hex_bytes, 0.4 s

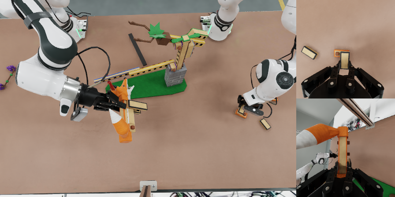R -122 674 209, 79 60 -14, -61 78 -14, 31. L 540 999 311, 0 100 0, -89 0 46, 31. Camera 1046, -2 94 34, 100 2 0

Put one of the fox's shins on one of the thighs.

800800800800800800FEE7F87FA83C800800800FFF
